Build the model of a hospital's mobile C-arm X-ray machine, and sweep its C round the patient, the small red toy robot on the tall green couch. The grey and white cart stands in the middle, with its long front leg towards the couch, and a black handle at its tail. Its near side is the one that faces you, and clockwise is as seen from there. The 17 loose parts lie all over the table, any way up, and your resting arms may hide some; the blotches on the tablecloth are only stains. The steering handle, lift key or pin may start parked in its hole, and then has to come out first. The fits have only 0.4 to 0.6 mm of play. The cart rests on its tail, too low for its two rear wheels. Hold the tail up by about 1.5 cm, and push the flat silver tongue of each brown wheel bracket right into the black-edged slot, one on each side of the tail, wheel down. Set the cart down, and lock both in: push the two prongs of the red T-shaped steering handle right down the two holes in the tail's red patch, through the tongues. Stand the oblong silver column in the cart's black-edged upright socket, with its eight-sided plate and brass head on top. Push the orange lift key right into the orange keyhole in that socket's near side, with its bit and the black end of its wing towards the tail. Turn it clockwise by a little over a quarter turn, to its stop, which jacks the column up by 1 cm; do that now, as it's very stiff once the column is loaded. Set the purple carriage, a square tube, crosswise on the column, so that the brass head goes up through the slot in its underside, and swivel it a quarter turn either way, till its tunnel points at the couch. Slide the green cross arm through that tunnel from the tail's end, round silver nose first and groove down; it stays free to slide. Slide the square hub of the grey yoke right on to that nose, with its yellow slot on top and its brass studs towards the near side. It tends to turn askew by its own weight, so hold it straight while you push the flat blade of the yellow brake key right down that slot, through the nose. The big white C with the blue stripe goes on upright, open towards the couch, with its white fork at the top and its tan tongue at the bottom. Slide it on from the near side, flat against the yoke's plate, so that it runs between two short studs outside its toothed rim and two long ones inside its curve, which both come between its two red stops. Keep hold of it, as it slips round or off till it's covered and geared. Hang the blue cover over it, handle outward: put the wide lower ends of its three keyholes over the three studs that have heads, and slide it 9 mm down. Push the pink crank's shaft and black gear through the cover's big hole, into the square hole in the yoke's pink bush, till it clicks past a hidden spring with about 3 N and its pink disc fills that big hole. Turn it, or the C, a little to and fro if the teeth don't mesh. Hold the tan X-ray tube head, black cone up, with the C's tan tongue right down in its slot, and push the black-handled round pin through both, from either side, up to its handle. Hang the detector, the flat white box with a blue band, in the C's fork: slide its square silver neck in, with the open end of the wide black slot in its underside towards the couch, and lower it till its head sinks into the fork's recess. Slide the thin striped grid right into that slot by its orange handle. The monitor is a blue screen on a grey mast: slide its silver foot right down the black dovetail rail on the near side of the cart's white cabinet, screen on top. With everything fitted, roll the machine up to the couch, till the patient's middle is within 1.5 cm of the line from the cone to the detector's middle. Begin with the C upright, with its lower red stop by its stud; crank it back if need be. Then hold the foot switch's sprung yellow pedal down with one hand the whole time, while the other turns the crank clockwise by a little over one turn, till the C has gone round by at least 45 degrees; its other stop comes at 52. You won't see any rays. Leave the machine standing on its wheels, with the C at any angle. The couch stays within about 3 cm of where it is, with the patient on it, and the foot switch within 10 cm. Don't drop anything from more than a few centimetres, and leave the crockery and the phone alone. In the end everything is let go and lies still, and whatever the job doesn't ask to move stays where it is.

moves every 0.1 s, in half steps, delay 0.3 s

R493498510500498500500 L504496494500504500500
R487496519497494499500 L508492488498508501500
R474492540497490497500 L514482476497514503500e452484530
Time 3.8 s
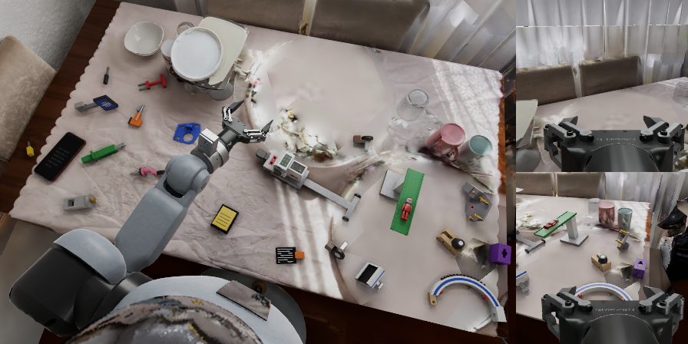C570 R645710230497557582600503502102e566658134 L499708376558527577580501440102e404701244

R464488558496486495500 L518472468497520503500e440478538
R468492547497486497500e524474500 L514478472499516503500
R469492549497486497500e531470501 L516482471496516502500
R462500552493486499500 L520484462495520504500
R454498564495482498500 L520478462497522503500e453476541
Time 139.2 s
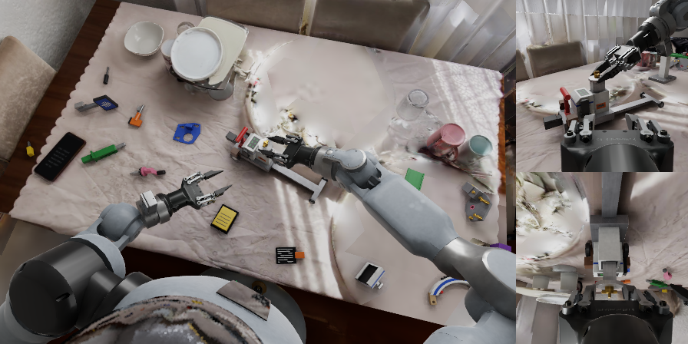C570 R500724355426549546447500415042e599651249 L475726330582528550551503414049e371669219

R500512500
R502514499
R502512499
R500510500
R500506500
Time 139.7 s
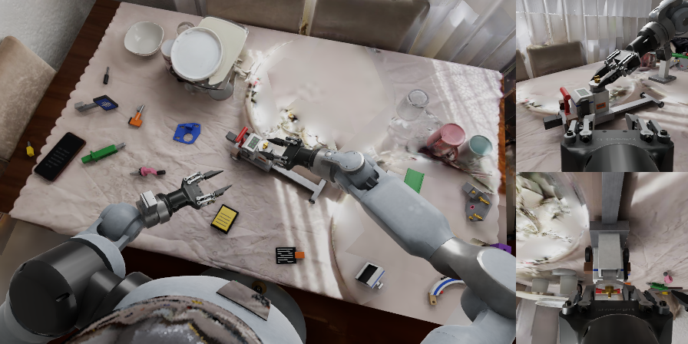C570 R500727355426549546447500415042e599653249 L475726330582528550551503414049e371669219

hold
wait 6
R502504499500500500516
R502504499500500500516
R502504499499500498514
R499502498499500498505
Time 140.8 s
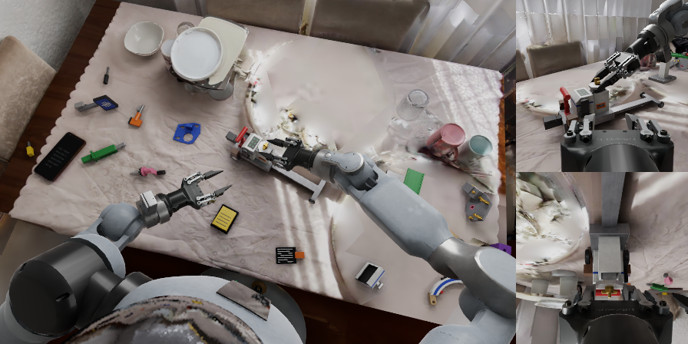C570 R500728355426549546447500415042e598653249 L475726330582528550551503414049e371669219

hold
hold
hold
R505500498 L492496506
R509496496 L482494513498496501500
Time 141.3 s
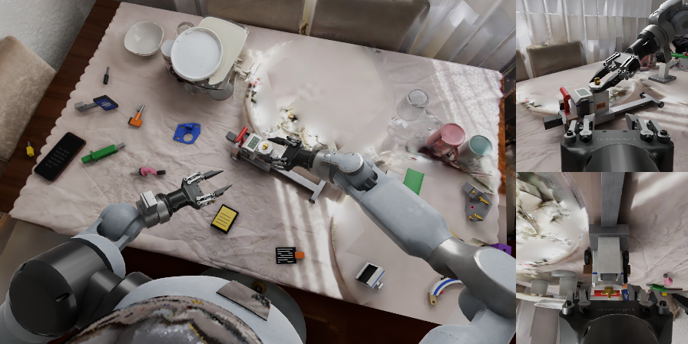C570 R500728355426549546447500415057e599653249 L475726330582528550551503414049e371668219

R520490491 L459488527495490504500
R527484486 L445480533494486505500
R520488491 L461482526497492503500
R519486489 L463488525495492504500
R522484486 L449488534492486506500
R530480484 L439486540494484505500
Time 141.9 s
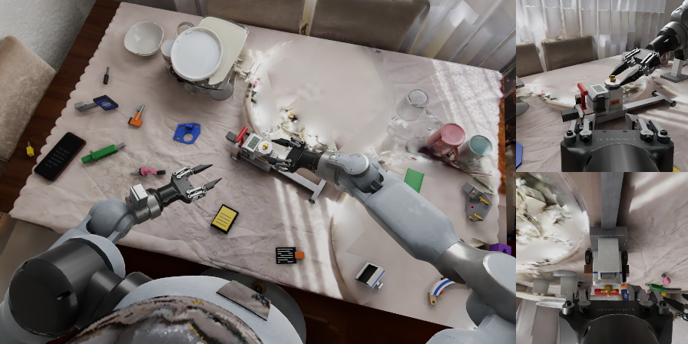C570 R504726353426550546447500415057e601651246 L466724335577533554557501418049e370666218

R518486492 L465488524497492503500
R511490495 L462496523495492504500
R508492494 L448498532494488505500
R513490494 L437498541494484507500
R510492498 L461500526495490504500
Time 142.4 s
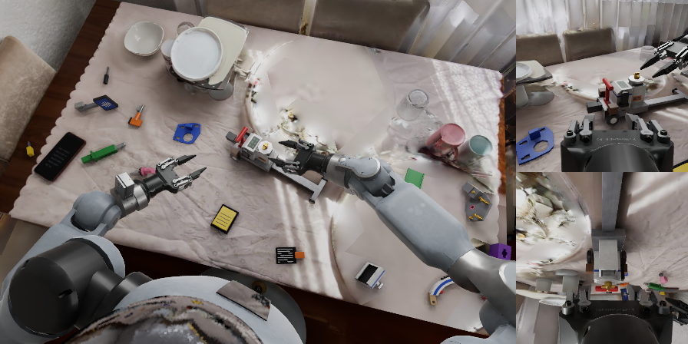C570 R507724350426550546448500415057e604649243 L455723342570539559565497424049e368663218

R504494500 L460502524495492504500
R503496501 L447506533494488505500
R503496501 L434506543492484508500
R503496501 L461502526495490504500
L462502528497490503506
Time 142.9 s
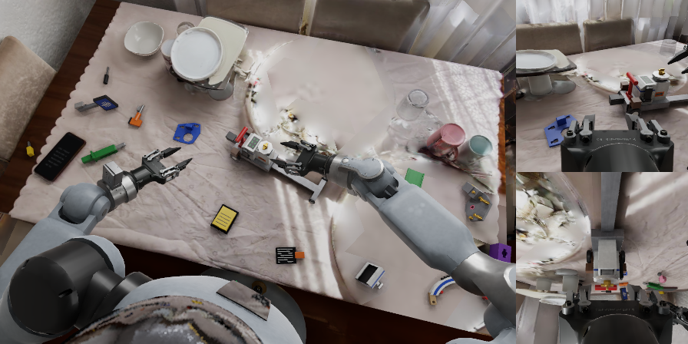C570 R509723349426550546447500415057e605648241 L443723349562545564573497431049e367663219

L449508534494488505506
L434508543492484506505
L460502529497490503500
L461506526497490503500
L449512534494488505500
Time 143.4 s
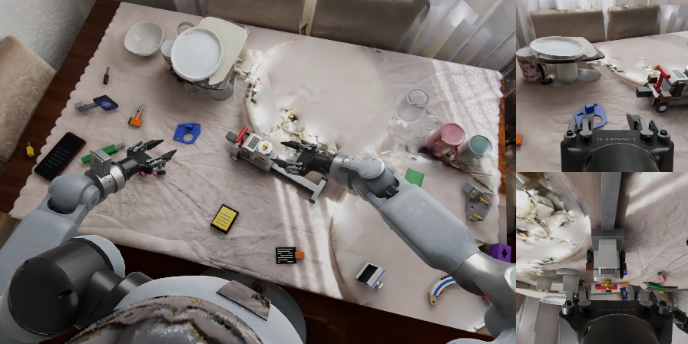C570 R509722349426550546447500415057e605648241 L429726358551553567581496441054e366663222

L435514542492486508500
L459506527495490504500
L461508526497490503500
L449516534494488505500
L437518541492484506500e480492539
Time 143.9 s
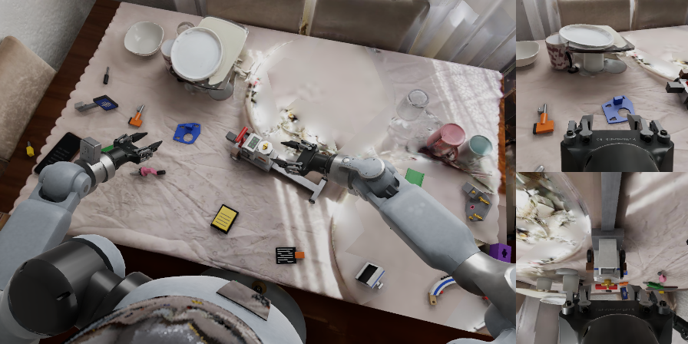C570 R509722349426550546447500415057e605648241 L417729364542559569586497450055e365665226

L459508527497490503500e478482529
L461518522495492504500
L450530526493488503500
L447526534494488505500
L464518523495492504500e482482532
